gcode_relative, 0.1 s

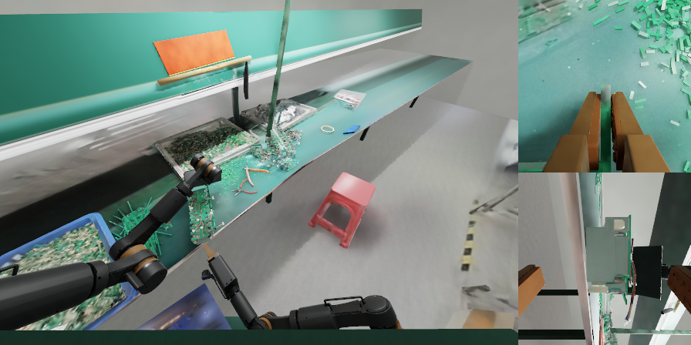R 365 174 18, 77 64 0, 0 0 100, 72. L 683 245 43, 45 16 -88, 33 -94 0, 5. Base. Camera 103 -1 661, 73 0 -69, 0 -100 0

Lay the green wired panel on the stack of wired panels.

T1 G91 G1 X0.7 Y1.1 Z0.3
T2 G91 G1 X-3.4 Y-0.8 Z-0.1 A0.0 B0.0 C0.0 S0.0
